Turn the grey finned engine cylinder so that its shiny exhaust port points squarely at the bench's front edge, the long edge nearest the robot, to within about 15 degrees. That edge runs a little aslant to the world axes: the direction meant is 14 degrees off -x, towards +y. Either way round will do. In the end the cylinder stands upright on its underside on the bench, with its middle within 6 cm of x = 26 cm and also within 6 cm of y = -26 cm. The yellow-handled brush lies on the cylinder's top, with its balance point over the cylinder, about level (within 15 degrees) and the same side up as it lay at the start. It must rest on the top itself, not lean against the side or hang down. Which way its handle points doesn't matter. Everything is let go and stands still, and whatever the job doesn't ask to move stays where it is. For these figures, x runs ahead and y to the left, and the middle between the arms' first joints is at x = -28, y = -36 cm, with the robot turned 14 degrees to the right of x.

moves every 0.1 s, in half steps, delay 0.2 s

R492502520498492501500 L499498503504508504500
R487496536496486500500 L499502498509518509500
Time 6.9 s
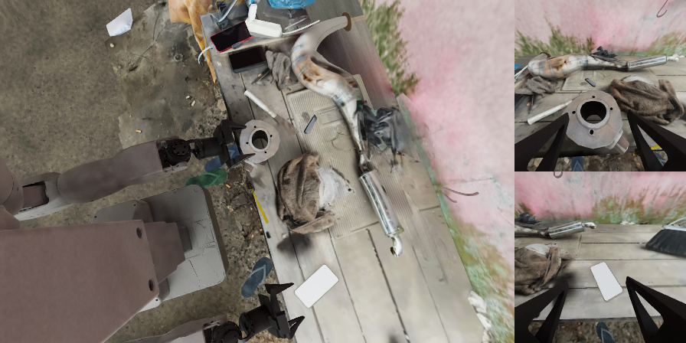C582 R532698187588539527530498405089e379684145 L497696304589537526529498404089e347685252

R476500564494472501500 L499500503516528514500
R473504572491466500500 L497496508522534518500
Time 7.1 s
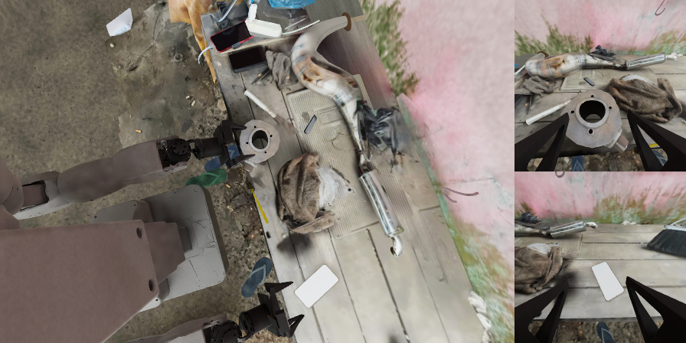C582 R529699193585540533537497407089e380684142 L497697303589540519521501402089e345685258

R474504573488464499500 L498496510525538519500
R476502572488466499500 L496498511526540521500e487476648
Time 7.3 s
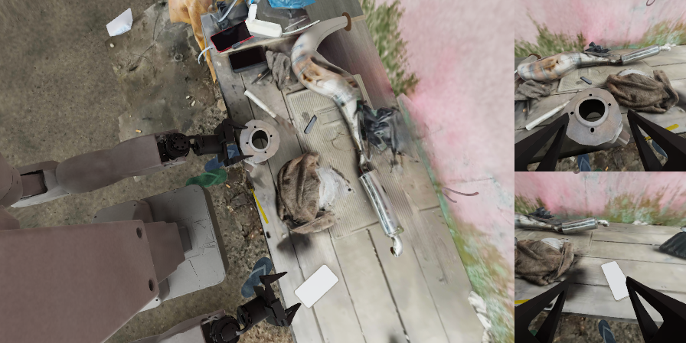C582 R526700199581542541546496411089e381684138 L496697303589543514512506401089e344684265

R480500568488466499500 L496500511527542522500e493468656
R481502565487466500500 L495498512527546522500e499458664
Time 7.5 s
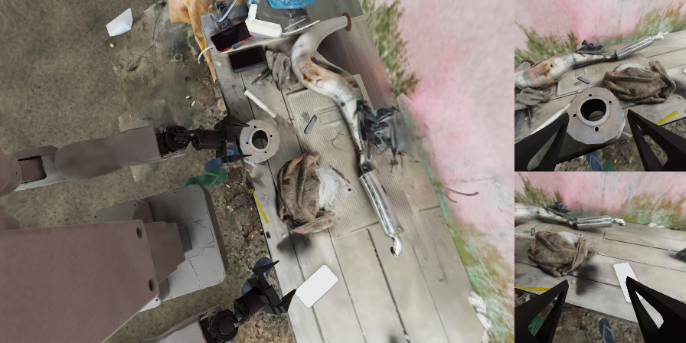C582 R523701207575544549557493418089e384684133 L496697304588547507501513401089e343683277

R484504562485466501500 L495500512530548523500e505448672
R487504563487466500500 L495504512531550527500e515438678
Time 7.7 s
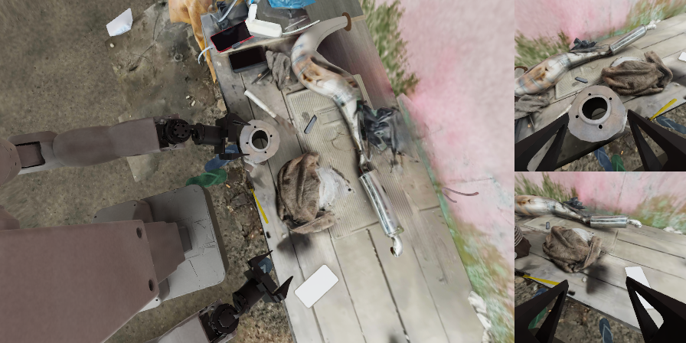C582 R518703216566548558570490429089e391684127 L496696305585553499486520403089e343680290

R490502556486468498493 L494506514534552528500e523428681
R489504555484468499493 L494508514535556529500e532418685
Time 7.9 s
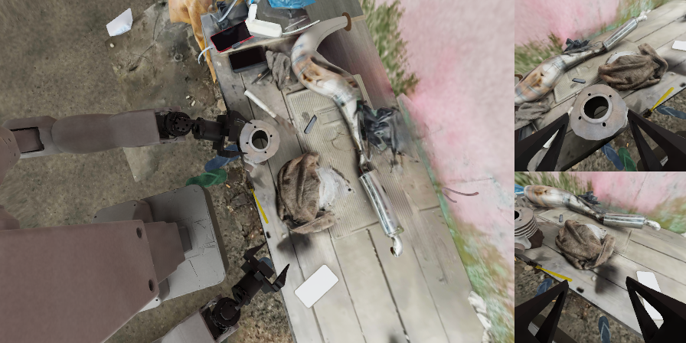C582 R516705222559551562577488437089e396685125 L496695306583556495478524405089e343677298

R492504551484468499490 L491512513536558531500e543408684
R496504549484468499494 L490514521537560533500e551398682
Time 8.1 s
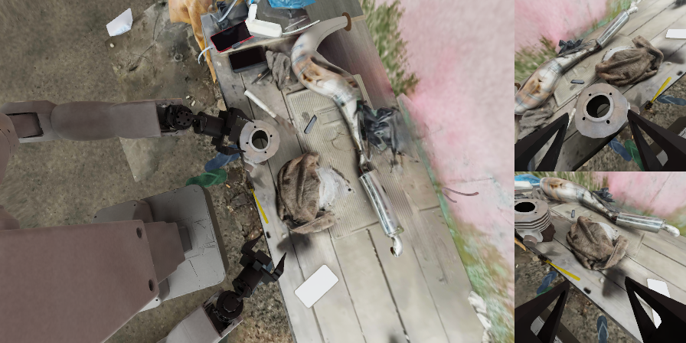C582 R513707228551555566584486447082e403685122 L496695306579560489466529410089e345673309

R498504546481468498490 L490514521538562532495e562390677
R497506544481468498493 L489514523539564534495e572386670
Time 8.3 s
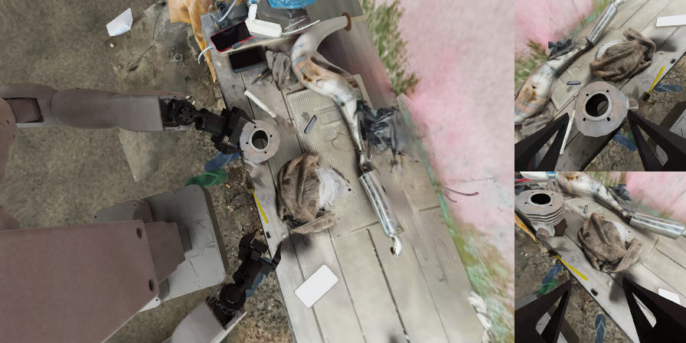C582 R511709233542560568590485459076e412686120 L495695306574566484454532417089e347669319

R503504541481470498490 L488516526541566533500e580382659
R505506538481472498494 L488516530542566535500e587384647
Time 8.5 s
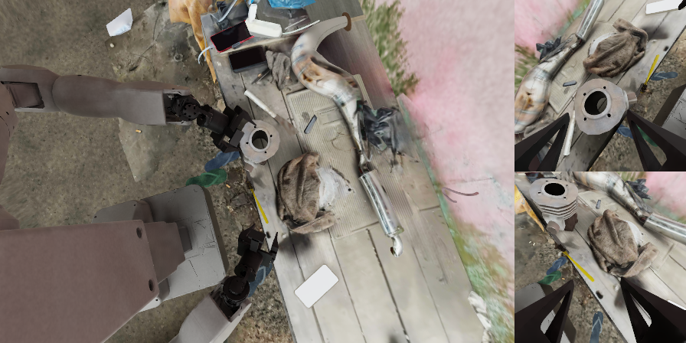C582 R508711238532565569594484472068e421686118 L495696306567571480442533425084e351663328

R506506535479472499490 L490516534544566534500e589392628
R508506534479472499493 L492516538543564532500e589406606
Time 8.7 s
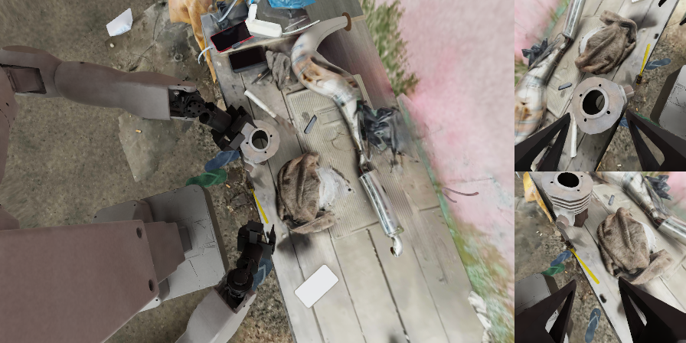C582 R506714243521572566598484486060e432685118 L494698305557579475427534441084e357656339

R509508531477472498489 L495512538538556528495e584424583
R516496519487484496493 L496510536531544522495e566442561
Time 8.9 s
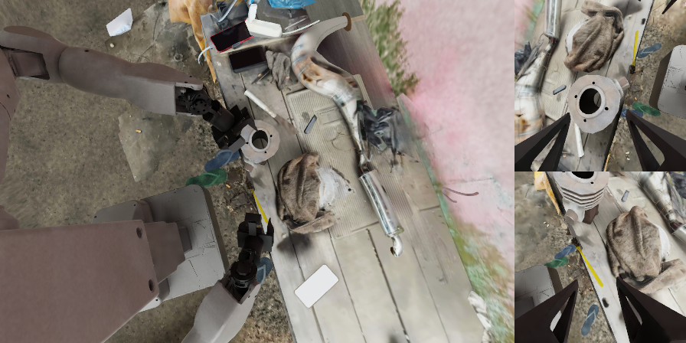C582 R504716245515576564599485495055e439684119 L494699306549583475419533452084e361652345

R514498520487484497500e554496527 L496510533531544522500e564458546
R504512522480478501494e562494534 L498512528531544522500e563474531
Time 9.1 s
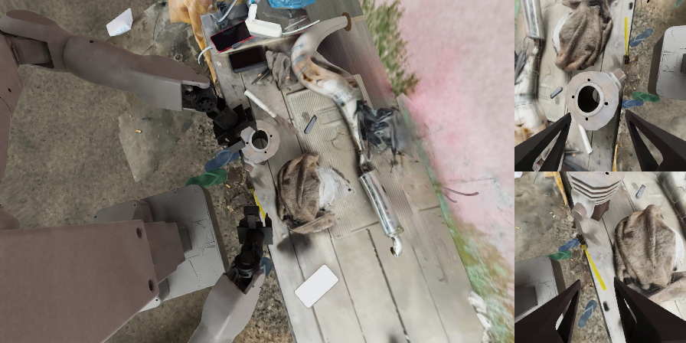C582 R505717248510580559599484505047e447683121 L493700308538589476410530469079e367647350

R496520529475474504493 L503514523529546521500e564486521
R511506530477474498495 L505514520529548521500e567496513
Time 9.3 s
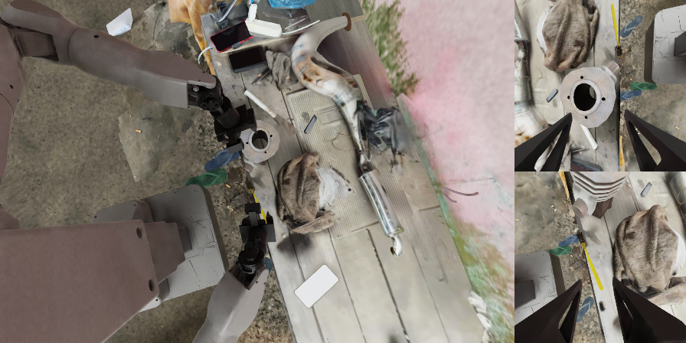C582 R503721247504585553598487513045e452683122 L492701309532592479406527479079e371645352

R520506526476476496500 L504516518529548521500e568504506
R521512521474476497500 L506518517529548521500e567510500
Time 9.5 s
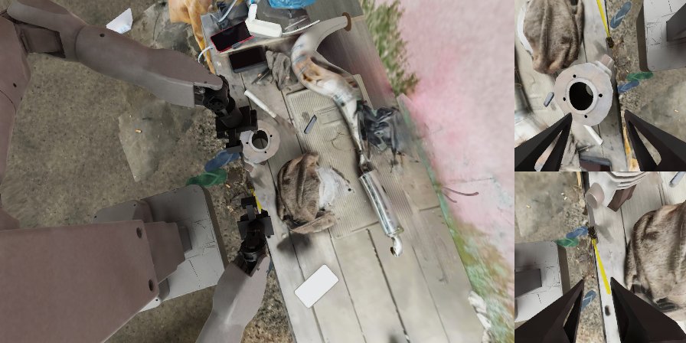C582 R501724250497590544596491525040e461681126 L491703311520596483402520497079e377644354

R516516519473476500500e569484557 L508518512526546521500e567514495
R518508518478480500500e549490554 L510514506521538516500e556512496
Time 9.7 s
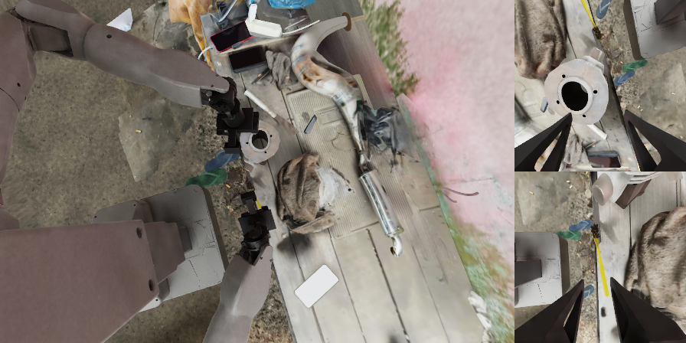C582 R501727251494593537594494532040e467679129 L490704312513598488402514510079e381645354

R515504521484486499500 L513510504516528510500
R507500514488490499500 L509508504510518506500
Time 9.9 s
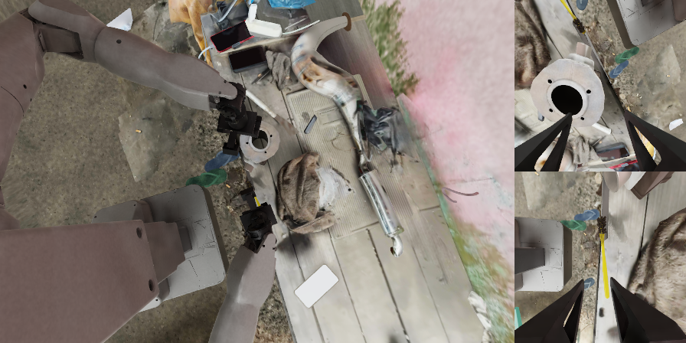C582 R503729251491596526592498539040e472678134 L490706313505600495403506525079e386646354

R509496509492494497500 L504510503505510506500
R509490509e499504516 L500508500503506505500
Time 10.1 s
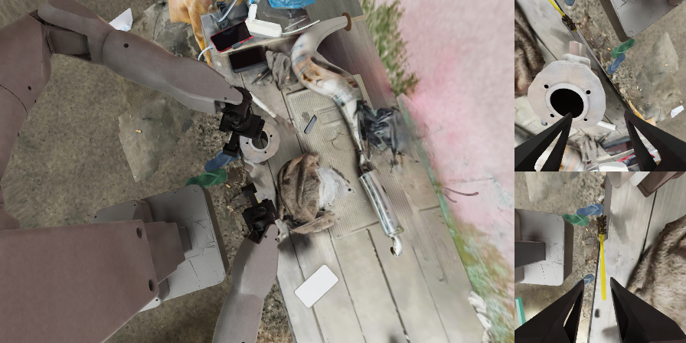C582 R502731252488597520590502544040e476677138 L492706314502600499405502532079e389646353

R509490509e492508511 L498508496e506494504
R499492512 L499506498e503492505
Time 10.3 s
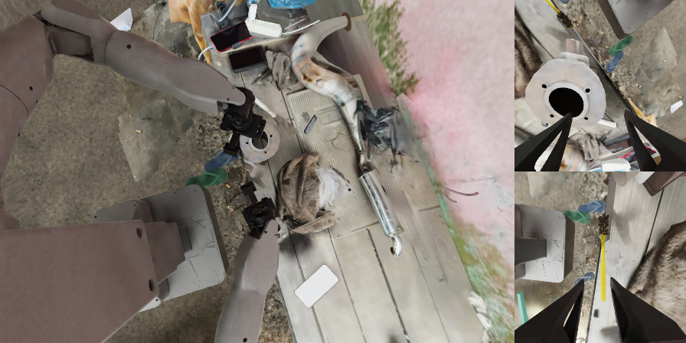C582 R503730251490598518590501544040e476677138 L492707314500600500406500533079e390646353

R495496507 L499506503
R496494506 L497506504
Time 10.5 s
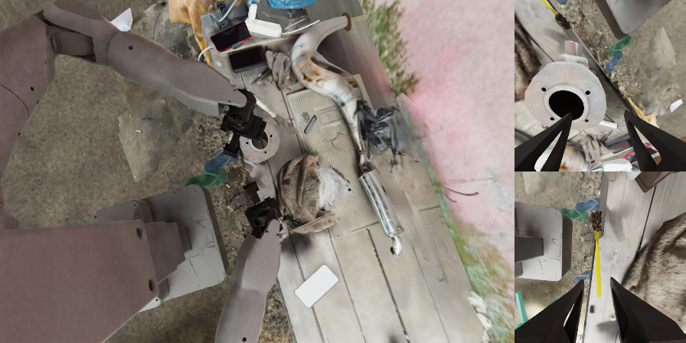C582 R504730252490598519590500544040e476677139 L491707312499600500406500535079e391646353

R499494507 L498506501
R499494507 L498506501
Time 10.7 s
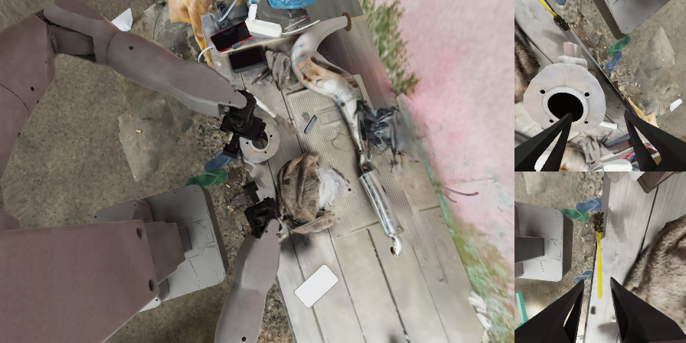C582 R504730252490598519590501544040e475677139 L491707313499600500406499535079e391646353

R499494507 L497506499
R499492507 L497506499
R499494507 L497506499
R501494506 L498506501
R501494506 L498506501
R499494507 L500504500
R501494506 L498506501
R500494504 L498504501
R500494504 L500504500
R502496504 L498504501
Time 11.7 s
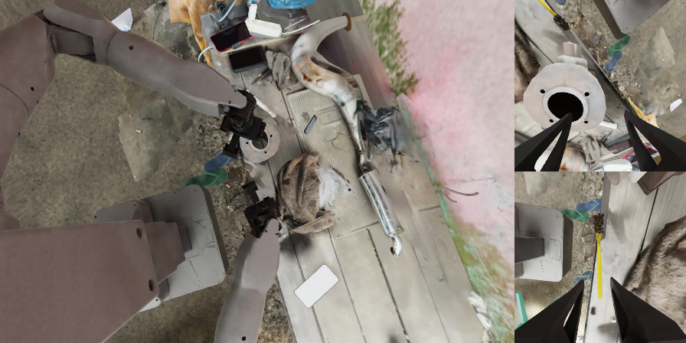C582 R504730252490598519590501544040e475677139 L491707313499600500406500535079e391646354

R501496502 L498504501
R502496504 L498504501
R502496504 L498506501
R502496504 L498506501
R502496504
R501496502
R501496502
hold
R501502502 L503506501
R502508504501498502500 L504512500
R500510504 L505516497
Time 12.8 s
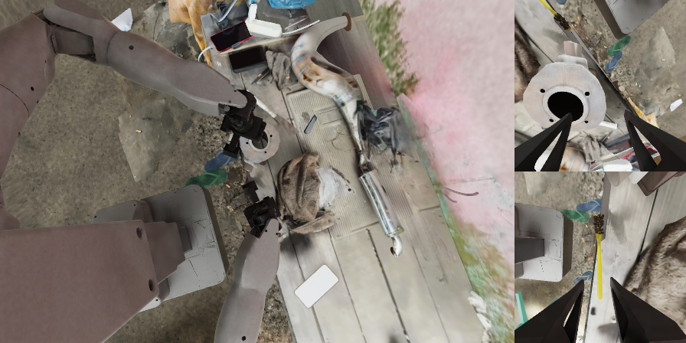C582 R504730253490598519590501544040e475677139 L492708313500600500406500534079e391646354

R499508503e481514512 L504510496
R498508501498500501500e478516513 L504510494e507492505
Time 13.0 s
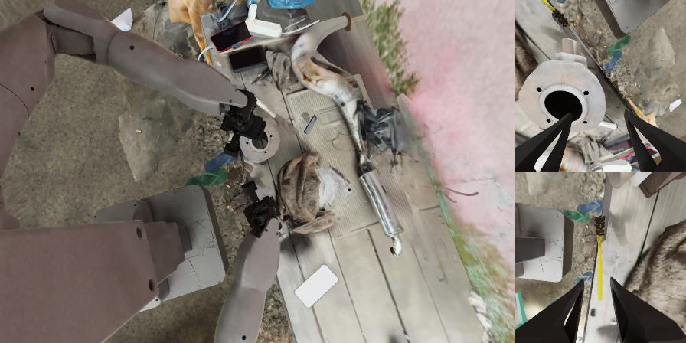C582 R503731253489597519589501545040e475678140 L492709314499600500406499534079e391646353

R492514502 L504512496e508490507
R492516502498498505500 L505510502
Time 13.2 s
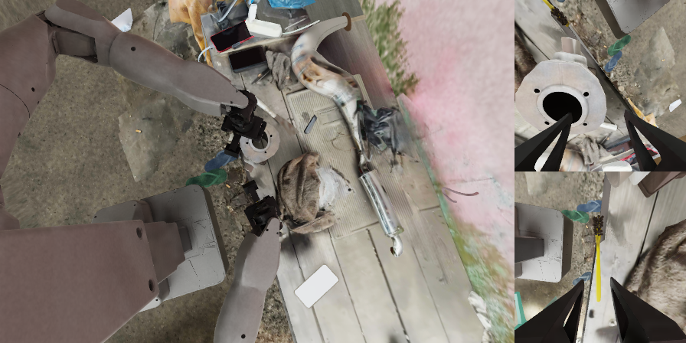C582 R505731253490598519589500545040e473679141 L492711313499600500406499535079e392646353

R498510501 L506504508
R500510500498500501494e485510510 L504508503
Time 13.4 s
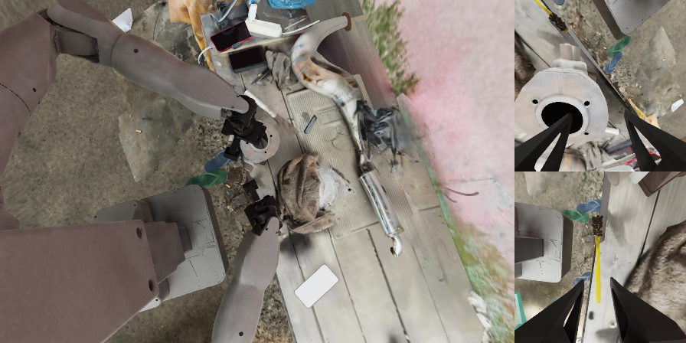C582 R504733254488597519589502545040e472680142 L492713312498600500406499535079e393646353

R501510502498498501494e481512512 L502512499
R495514503 L502514499
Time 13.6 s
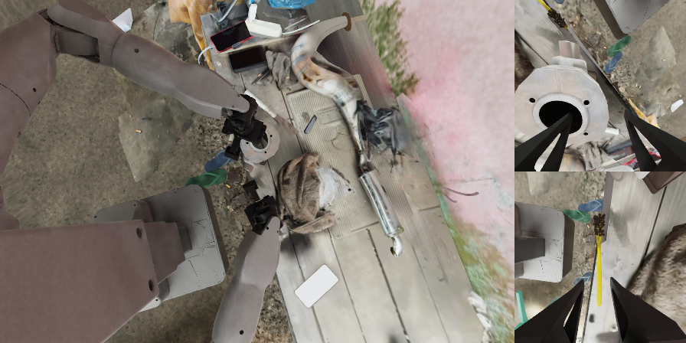C582 R504733254488598518589503546037e471680143 L492713313499600500406499535079e393646353

R494510501 L502510499
R497510499 L501510497e504494504
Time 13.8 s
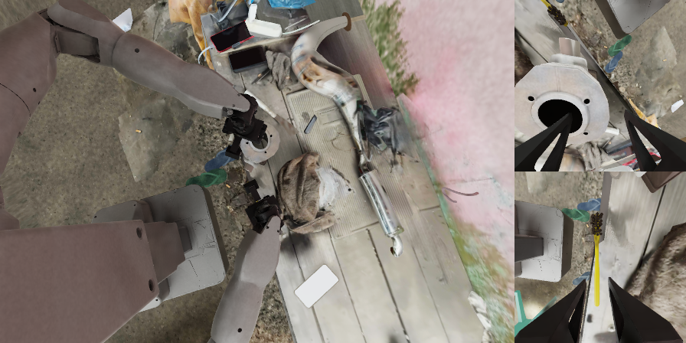C582 R504735254487598518589503546034e470681144 L493714314499600500406499534079e393646353

R500512500 L502514495e504494504
R500514500499500503500 L503514501
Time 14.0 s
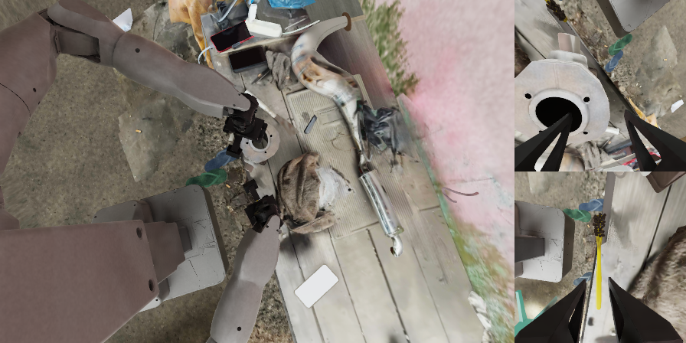C582 R504735254487598518588504546034e470681144 L492716313499600500406499535079e393646354

R497510499 L503506501
R498510501501500502494e484510508 L504506500
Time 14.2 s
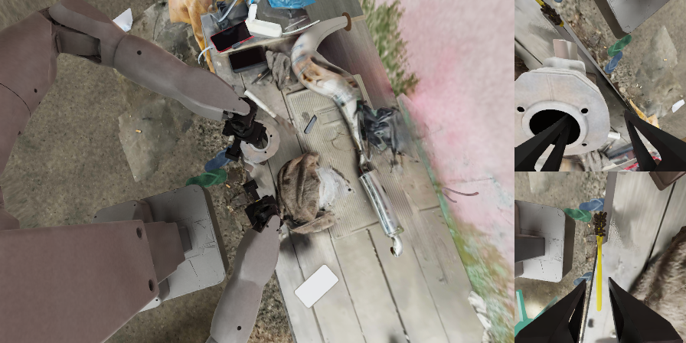C582 R503736254486598517588504547034e470682144 L492717313498600500406498535079e393646354

R500512500500500500494e481510507 L502512499
R496516500 L501516497
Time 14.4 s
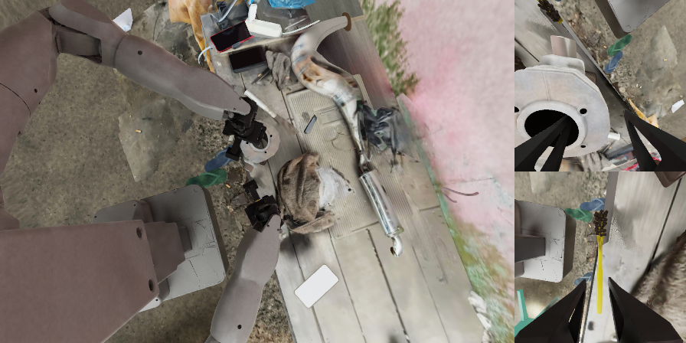C582 R504737254486597518588505547031e469682145 L492718313499600500406499535079e393646354

R496510500 L501510497
R497510499 L502504495
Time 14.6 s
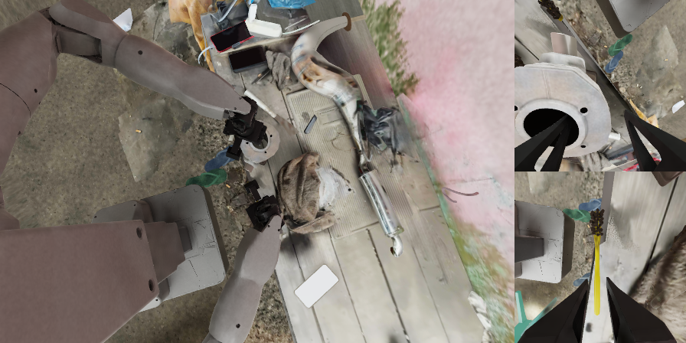C582 R504738254486597518589505546028e467683146 L493718314499600500406499534079e393646353

R500512500 L500502496
R500516500
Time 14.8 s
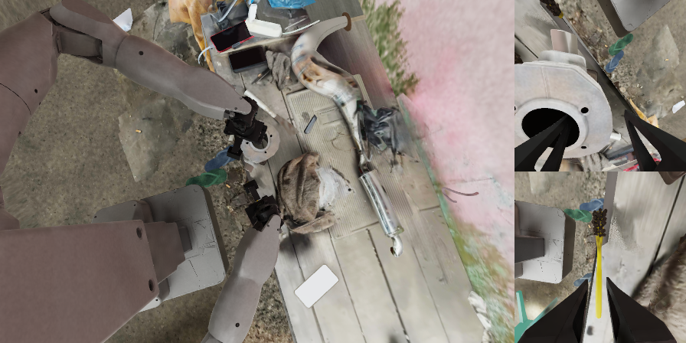C582 R503739254485597517588505546028e467683146 L493719314499600500406499534079e394646353

R498516501
R500500500 L500500500
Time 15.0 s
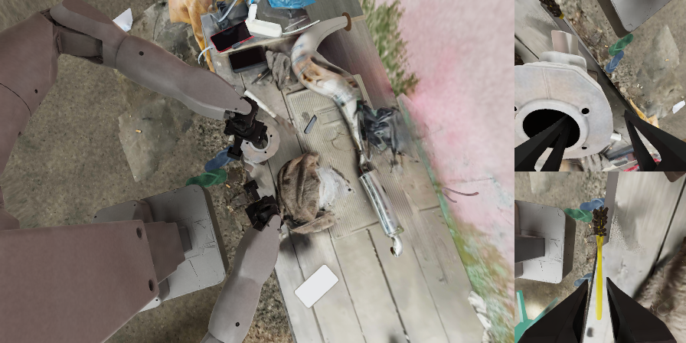C582 R503739254485597517588505547028e467683146 L493719314499600500406499534079e394646353

hold
hold
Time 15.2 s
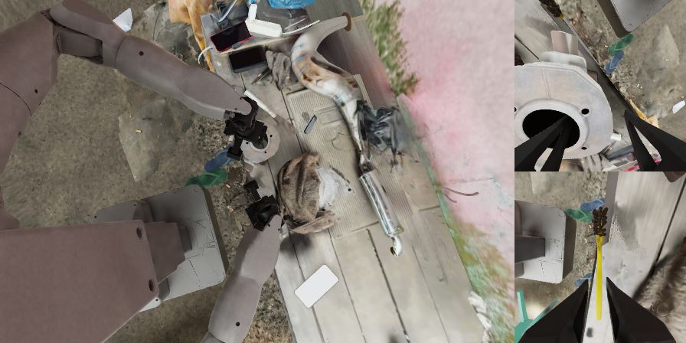C582 R503739254485597517588506547027e467683146 L493719314499600500406499534079e394646353

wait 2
R503502501500500500490 L500500500500500500460
R505502502500500500490 L500500500500500500460
R504500500499500503477 L499500498500500500460
